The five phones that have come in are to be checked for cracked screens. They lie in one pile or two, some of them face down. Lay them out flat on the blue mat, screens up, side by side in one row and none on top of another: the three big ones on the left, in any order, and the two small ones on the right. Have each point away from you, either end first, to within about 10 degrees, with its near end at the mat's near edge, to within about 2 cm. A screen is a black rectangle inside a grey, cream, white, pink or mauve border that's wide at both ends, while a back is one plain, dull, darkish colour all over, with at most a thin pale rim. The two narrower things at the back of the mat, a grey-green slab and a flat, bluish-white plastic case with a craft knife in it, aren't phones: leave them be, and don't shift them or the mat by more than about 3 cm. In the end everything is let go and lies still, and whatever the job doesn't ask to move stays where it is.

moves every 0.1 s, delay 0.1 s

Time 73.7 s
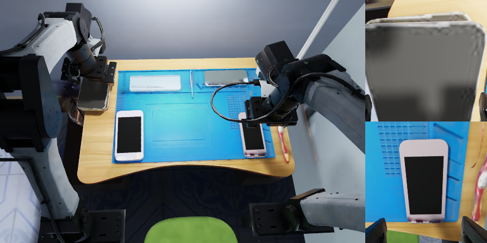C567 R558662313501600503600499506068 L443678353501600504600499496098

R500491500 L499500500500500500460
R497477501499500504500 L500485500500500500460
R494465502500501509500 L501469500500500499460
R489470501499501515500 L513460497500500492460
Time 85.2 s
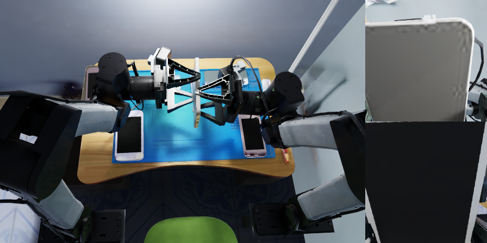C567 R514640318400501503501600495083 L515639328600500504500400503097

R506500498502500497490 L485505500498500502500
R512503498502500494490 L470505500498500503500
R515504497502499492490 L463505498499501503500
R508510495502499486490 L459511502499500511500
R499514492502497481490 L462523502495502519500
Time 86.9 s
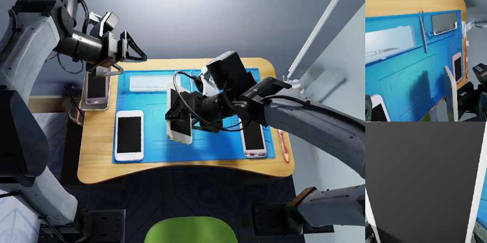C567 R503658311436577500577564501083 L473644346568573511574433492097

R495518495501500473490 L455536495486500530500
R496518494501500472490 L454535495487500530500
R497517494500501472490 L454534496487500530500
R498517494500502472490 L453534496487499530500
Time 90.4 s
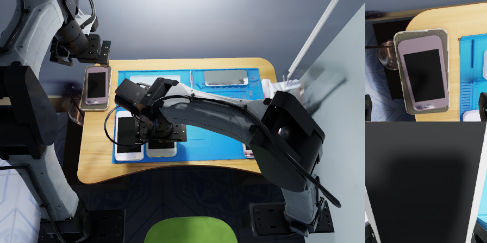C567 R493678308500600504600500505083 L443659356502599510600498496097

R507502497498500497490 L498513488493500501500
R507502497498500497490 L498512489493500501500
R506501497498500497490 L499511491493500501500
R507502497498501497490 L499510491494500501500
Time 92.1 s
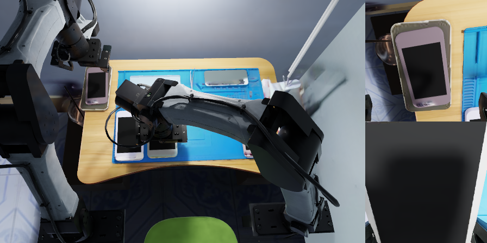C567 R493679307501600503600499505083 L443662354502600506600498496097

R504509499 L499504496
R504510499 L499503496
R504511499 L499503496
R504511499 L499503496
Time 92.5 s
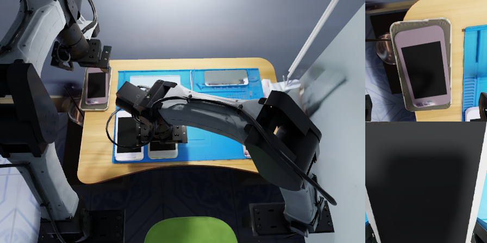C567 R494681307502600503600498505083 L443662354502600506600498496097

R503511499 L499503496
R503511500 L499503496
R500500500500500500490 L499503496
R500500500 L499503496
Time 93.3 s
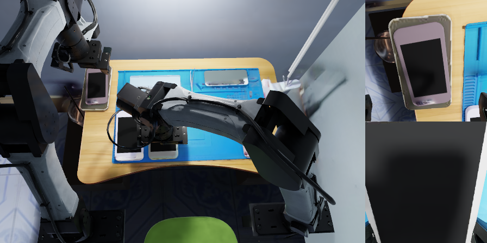C567 R494682307502600503600498505083 L443662353502600505600498495097

R499500501500500500514 L499505499499499501478
L500508499499497501478
L500508500500497501488
R500497500500500500491 L500508502501496500500
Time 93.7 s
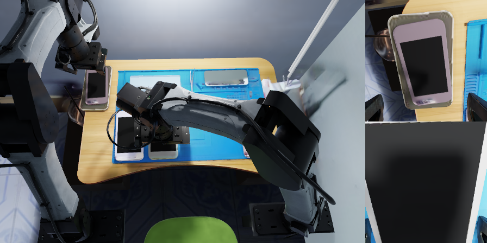C567 R493682307501600503600498505095 L442664351502600502600499496076

R500494500500500500490 L500508504502495500500
R500493499500500500494 L500507505502495501500
R501490499 L500507506503494501500
R501488499 L500507506503494501500
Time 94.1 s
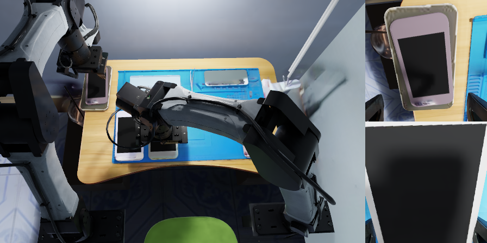C567 R493681308501600504600498505086 L442666351501600501600499498076

R501487498 L501507506503494501500
R501486498 L501507506503494501500
R501484498 L501507506503494501500
R502484498 L501507506503494500500
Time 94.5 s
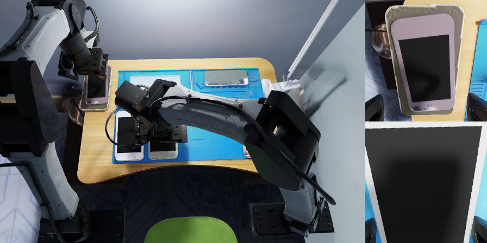C567 R493680308502600504600498505086 L442669351501600501600499502076

R503483498 L502507506503495500500
R504483497 L502508506503495501500
R504482497 L502508506502495501500
R504480497 L502508506502495501500
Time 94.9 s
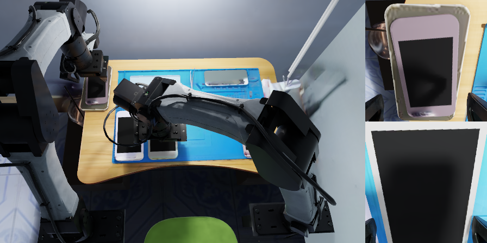C567 R492678308502600504600498505086 L442671351500600502600499506076

R504479497 L502508506502495501500
R504479497 L502507505503496500500
R504478497 L502508505503497500500
R504478497 L502508505503498500500
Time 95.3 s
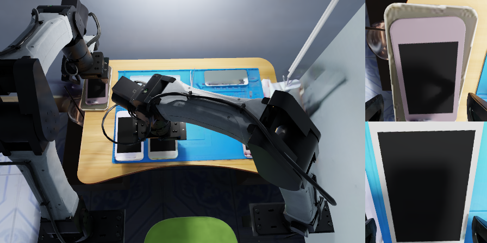C567 R492676308502600503600498505086 L442674350500600502600500509076

R505478497 L503506506503498500500
R504476497 L502507507503498500500
R504476497 L503508507503498500500
R504476497 L503508506
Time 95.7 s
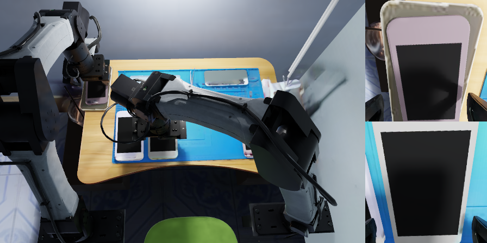C567 R492674308503600503600497505086 L442676351500600502600500509076

R504476497 L503507505
R505475497 L502506506
R505476497 L502505506
R505475497 L503506506
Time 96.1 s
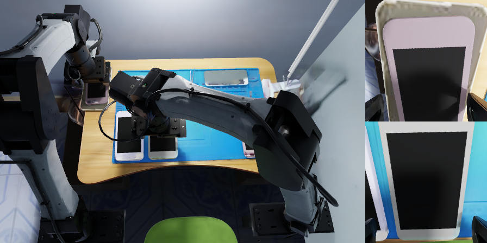C567 R492671308502600503600497505086 L442678351500600502600500509076

R505475497 L503506505
R505476497 L503505505
R505476497 L502506504
R506476496 L502506505
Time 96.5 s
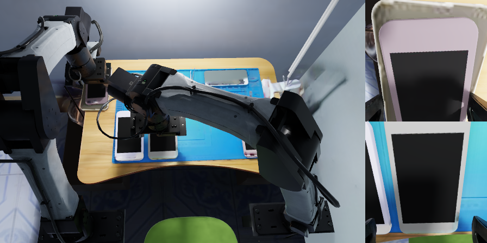C567 R492669308502600503600498505086 L442680351500600502600500509076

R506476496 L502506505
R500500500500500500500 L500500500500500500500
R500500500
hold
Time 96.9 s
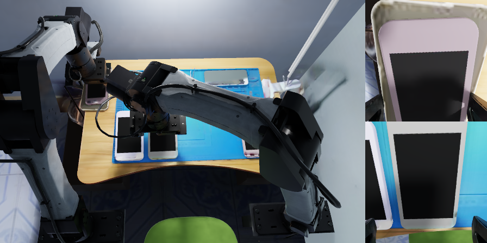C567 R492667309502600504600498505086 L442680351500600502600500509076

R502500499
R502500498
R502500498
R502500498 L500500502501500500460
R502500498 L500500501501500500460
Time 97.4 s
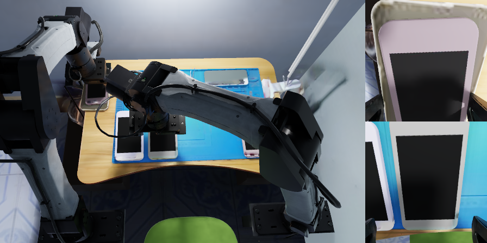C567 R491667309502600504600498505086 L442680351500600502600499509065

R502500499 L500500501500500500460
R502500499 L500500501500500500460
R502500499 L500500501500500500460
R502501499
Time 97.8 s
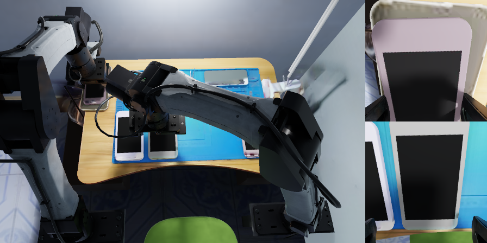C567 R491667309502600504600498505086 L442680351500600502600499509065

R502501499
R502500499
R502500499
R502500499
R502501499
R502500499
R502500499
R502501499
R502501499
R502500499
R502500499
R502500499
R502500499
R502501499
R502500499
R502500499
R502500499
R502500499
R502500499
R502500499
R502500499
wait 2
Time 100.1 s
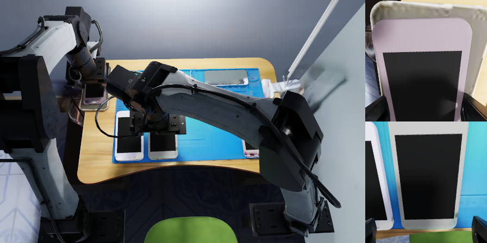C567 R492667308502600503600498505086 L442680351500600502600499509065

hold
R501496499 L501486500
R501491499 L501472499
R507478501 L514467494
R511464503502500501500 L527466488
R512462504503500502500 L530471484
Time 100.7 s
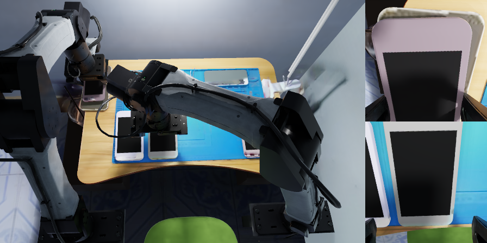C567 R493665308504600502600496505086 L442677351500600501600500509065

R523460506505500502500 L538473482
R533461509507500503500 L540477480503499500490
R541464511508500502500 L541482477503498500490
R533475508506499501500 L529484483503497500490
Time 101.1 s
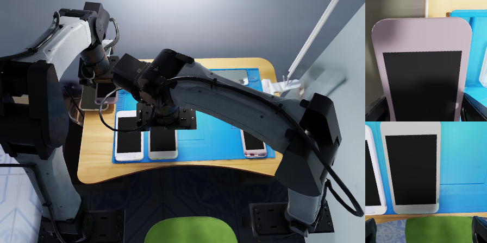C567 R499656309503600506600497504086 L454674347500600500600500506065

R531478508506498501500 L529484486504497500490
R532480508507498501500 L531484487505497500490
R539477508508498501500 L536485483505497500490
R529477509507499502500 L530484487505498500490
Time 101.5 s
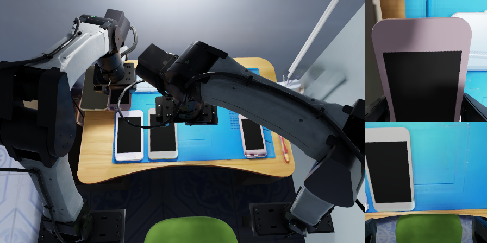C567 R512650310503599510600496504086 L465674341499600499600501506065

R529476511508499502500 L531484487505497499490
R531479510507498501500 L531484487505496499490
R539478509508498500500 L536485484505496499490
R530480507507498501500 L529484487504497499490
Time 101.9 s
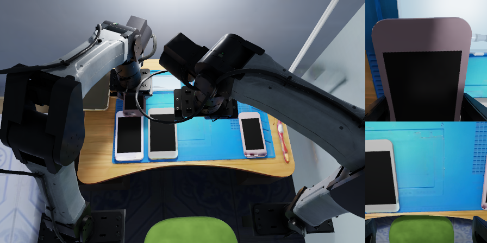C567 R521644313502599516600497503086 L476674338499600499600501506064

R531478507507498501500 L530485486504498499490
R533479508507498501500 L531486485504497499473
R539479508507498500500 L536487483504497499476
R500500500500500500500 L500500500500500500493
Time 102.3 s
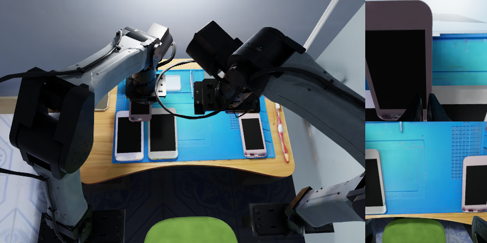C567 R530639315501598521600498503086 L485674334499600500600501505004

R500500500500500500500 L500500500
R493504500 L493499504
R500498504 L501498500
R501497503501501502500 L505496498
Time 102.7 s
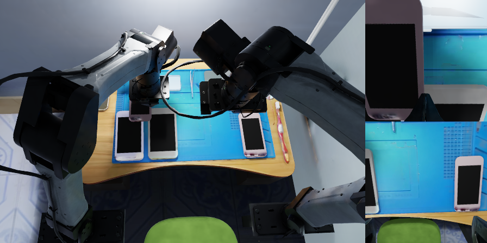C567 R531639314503598520600496504086 L485675334499600499600501507000

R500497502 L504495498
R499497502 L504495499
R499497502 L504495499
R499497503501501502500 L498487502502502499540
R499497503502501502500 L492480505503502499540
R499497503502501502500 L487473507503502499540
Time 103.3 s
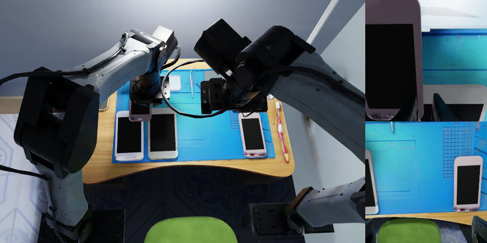C567 R532639314503598520600496503086 L485674334499600500600501505039

R499497503 L482467508503502499540
R499497503 L479463507504502499540
R499497503501501502500 L479461505504503499531
R499497503 L486466501504503499515
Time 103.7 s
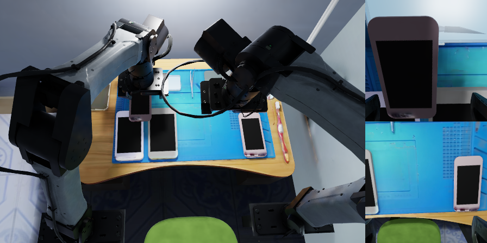C567 R532639314503598520600496503086 L481670338500600501600500506087

R499497503 L493473498503503499506
R499497502 L498480495502502500500
R498497502 L499483495
R498497502 L499483496503501499500
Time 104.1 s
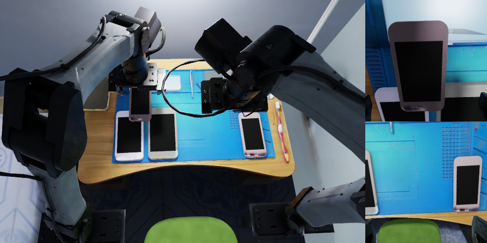C567 R532639315503598520600496503086 L478666338500600501600500504098

R498497502 L500483497503501499500
R498497502 L500484497503501499500
R498497502 L500484497503501499500
R498497502 L500484497503501499500
R498497501 L500484497503501499500
R498497501 L500484497503501499500
R498497501 L500485497503501499500
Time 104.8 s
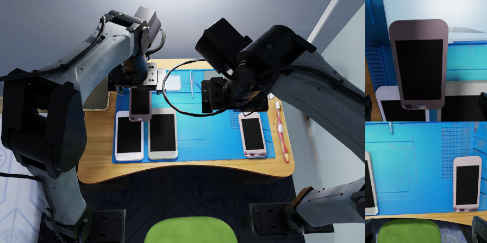C567 R532639315503598520600496502086 L478666338500600501600500504098

R498497501 L500489498
R498497500 L500496499
R498497500
R498497500
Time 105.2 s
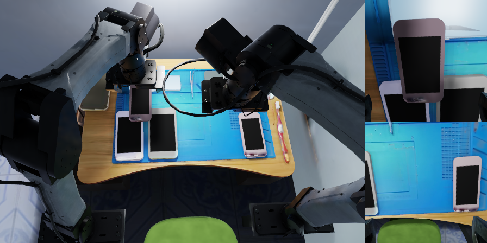C567 R532638315503598520600497502086 L478662338501600504600499503098

R498497500
R498497500
R498497500
R498497500
R499498500
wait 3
L500504499500500501483
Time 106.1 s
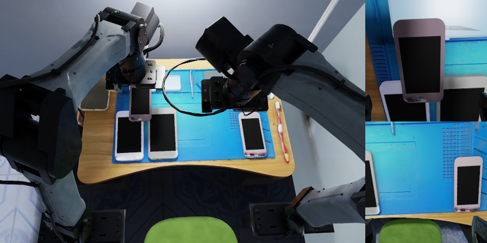C567 R532638315502598520600497502086 L478662338501600504600499503098

L500507499500500501483
L499509500500500501490
L498511500
L498514500
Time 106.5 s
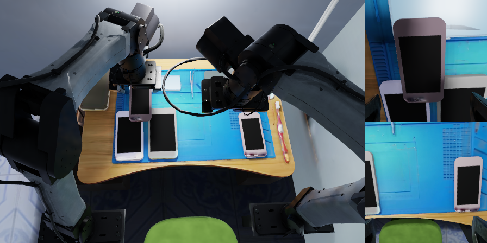C567 R532638315502598521600497502086 L478662338501600504600499503081

L498514500
L498514500
L499514501
L499514501
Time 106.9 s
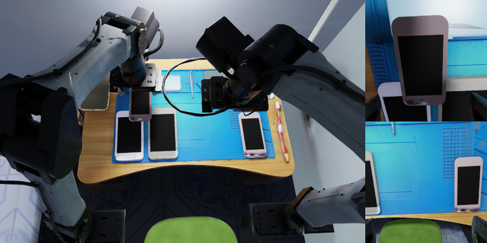C567 R532638315502598521600497502086 L477665337501600503600499503081

L499515501
L498516500
L498516500
L498516500
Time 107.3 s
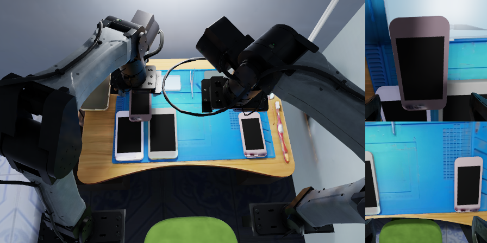C567 R532638315502598521600497502086 L477667337501600504600499503081

L498517501
L498516500500500501500
L499517500
L499518500
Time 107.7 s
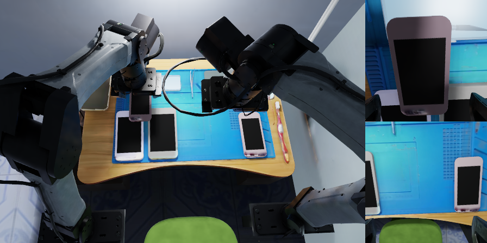C567 R532638315502598521600497502086 L477669337501600504600499503081

L499517501
L498518500
L498520500
L498520499
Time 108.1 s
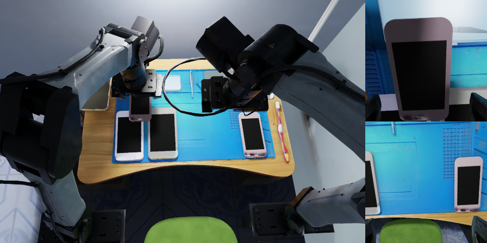C567 R532638315502598521600497502086 L477671337501600505600499503081

L499520500
L499520500
L498519500
L498519499
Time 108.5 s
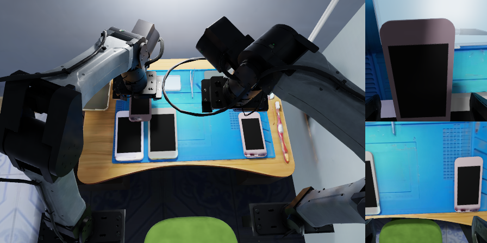C567 R532638315502598521600497502086 L478673338501600505600499503081

L498519499
L498519499
L498520499
L498517499
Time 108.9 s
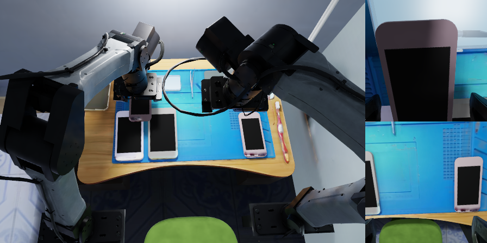C567 R532638315502598521600497502086 L478676338501600505600499503081

L498515499
L498513499
L498512498
L498512498
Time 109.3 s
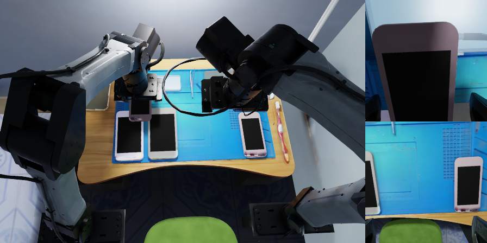C567 R532638315502598521600497502086 L478677338501600506600498503081

L497512497
L497512497
L498512497
L498512497
L497512497
L497512497
L497512497
L497512497
L498512497
L498511498
L499507499
L499503500
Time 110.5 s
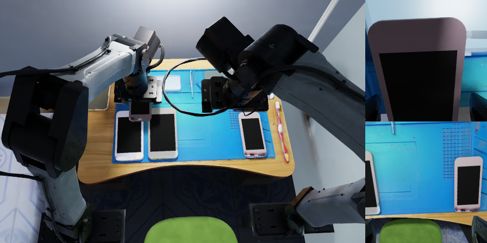C567 R532638315502598521600497502086 L477679337500600504600500503081

L499502500
L499502500
L499502500
L499502500
L499502500
L499502500
L499502500
L500502500
R513493502503500501512 L500502500500499501460
R526485505505500501512 L500502499500499500460
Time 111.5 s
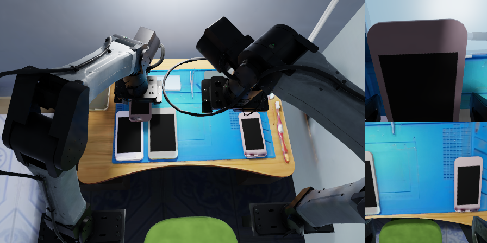C567 R532638315502598521600497502089 L477679338500600504600500503073

R534480507506499501507 L500501499500499500460
R537476507507498500500 L501490499500500500460
R537479505506496498500 L501479499500500500460
R537483504504495497500 L502470499
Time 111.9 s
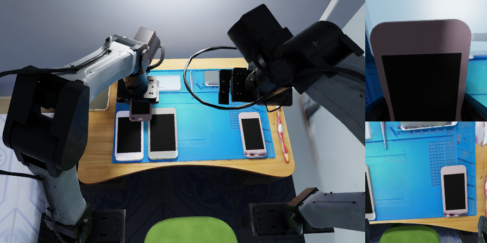C567 R544630318499596529600502498098 L477679337500600504600500503065

R538483504504495496500 L516468495
R538482505504494497500 L530469491
R534482504505494498500 L537471487503499499490
R532480504505494498500 L543475484503498498490
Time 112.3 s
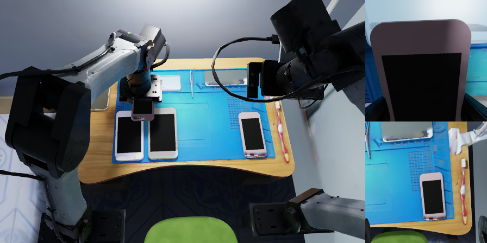C567 R557625320501594534600499497098 L483676335498600502600502500065

R530478505506493499500 L542478486503496498490
R529476506506493499500 L542481487503494498490
R521481505505493499500 L532483492503494498490
R519480505505493500500 L532487490502494498490
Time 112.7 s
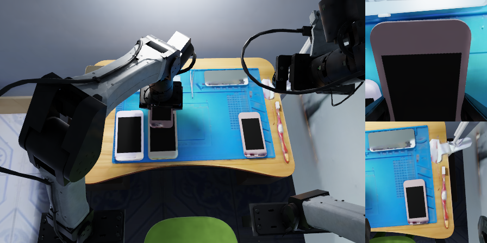C567 R569620321502592539600499497098 L496672329499600504600501499065

R522480505505493500500 L533492488501494499490
R528477507506494500500 L539494486500495499490
R521480506506494500500 L533493489501496499490
R518481506506493500500 L534492488501496499490
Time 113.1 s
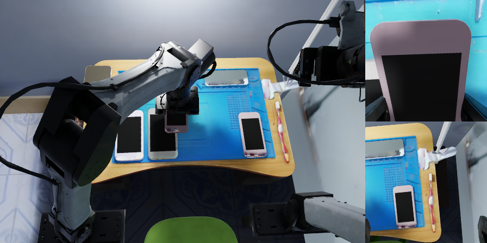C567 R579615323503590543600499497098 L507673325499600504600501500065

R520480506506492500500 L534492487501495499490
R526477508507493500500 L540492486501495499490
R519481507505494500500 L532493488500495499490
R506490507502493500500 L533493487500496500490
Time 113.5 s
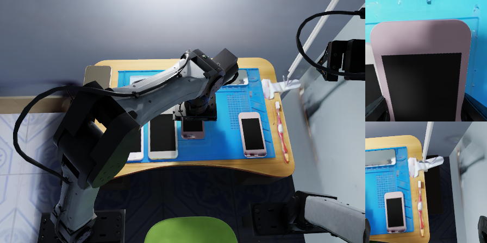C567 R586610323503587548600499497098 L517673321500600504600500501065

R497498506500492501500 L533493486500495500490
R495500505500494501500 L539493485500495500490
R496499505500496501500 L530493486500496500490
R497499505500497500500 L527496485500496500490
